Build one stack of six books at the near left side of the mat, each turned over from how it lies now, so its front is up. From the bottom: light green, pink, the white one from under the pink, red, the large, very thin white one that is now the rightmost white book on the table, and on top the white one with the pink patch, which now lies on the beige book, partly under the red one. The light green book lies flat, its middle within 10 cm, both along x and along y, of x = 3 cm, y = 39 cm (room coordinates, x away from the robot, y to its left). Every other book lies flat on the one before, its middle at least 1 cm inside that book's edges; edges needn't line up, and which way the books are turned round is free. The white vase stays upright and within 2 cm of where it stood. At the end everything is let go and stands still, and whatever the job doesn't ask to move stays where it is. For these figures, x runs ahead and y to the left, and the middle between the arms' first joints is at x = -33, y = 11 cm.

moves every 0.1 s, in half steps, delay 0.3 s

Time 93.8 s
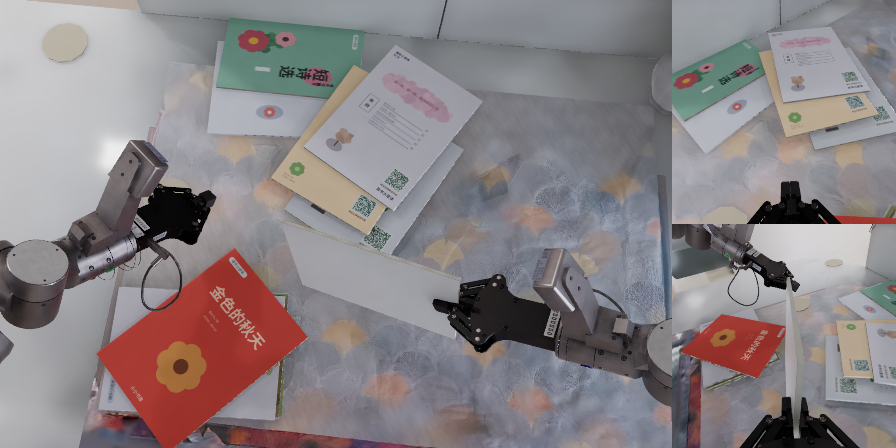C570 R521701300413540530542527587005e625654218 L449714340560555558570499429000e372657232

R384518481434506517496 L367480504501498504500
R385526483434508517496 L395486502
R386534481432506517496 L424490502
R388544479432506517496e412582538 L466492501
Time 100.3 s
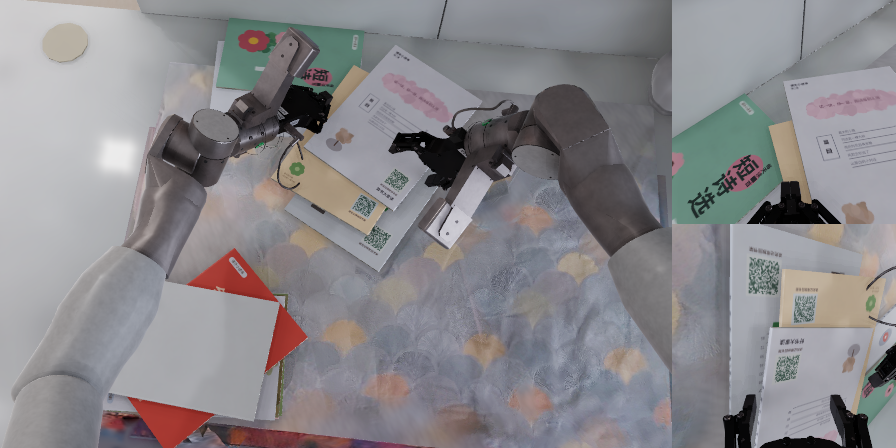C570 R524731357451584524428445542070e584656270 L494734389559556558570501428000e428682274

hold
R498508502 L502512500
R497520504500500498500 L504526497
R496520503 L505526495
R494514501 L505520491
R493506505 L509512491
R491504505 L512510486
R489502508 L512510484
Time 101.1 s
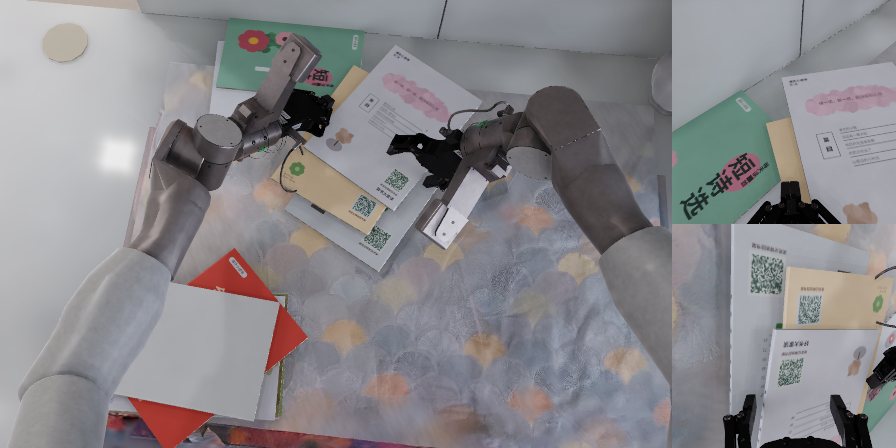C570 R524734358451584524427446542070e582657271 L495737389559555558570501428000e430683274

R489502510 L510510487
R491500505 L505512489
R490496503 L505512489
R492490501500498500500 L505512489
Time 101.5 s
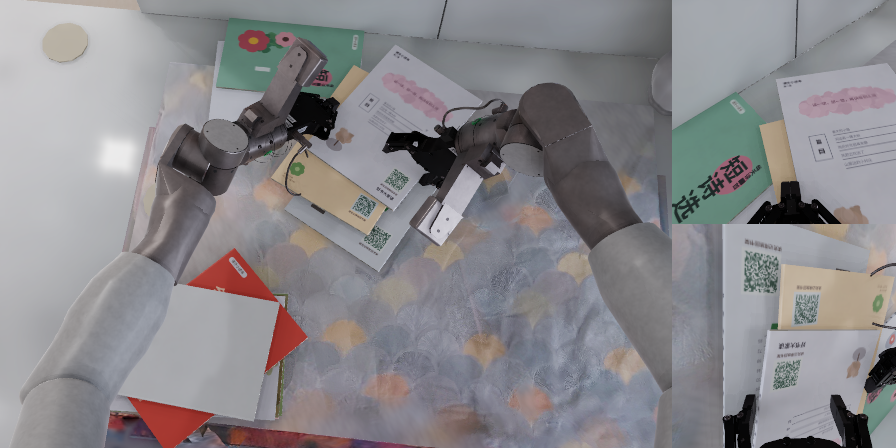C570 R522735359452584523427447542070e579657272 L497737388559555559570501429000e430684274

R490486501498498498500 L505512489
R490478503505506489500 L505512489
R489470506511514480500 L505512489
R484468502521516479500 L505510491
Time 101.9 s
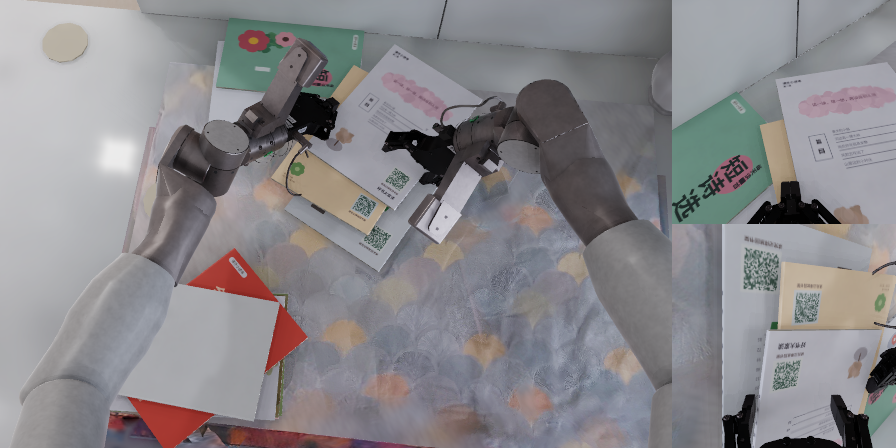C570 R522735360453585522426448542071e578656272 L497737388559555559570502429000e430684273

R484472502531516478500 L505510491
R481476496532516486500 L505510491
R481478494531516492500 L505510491
R485478496528518510500 L505510491
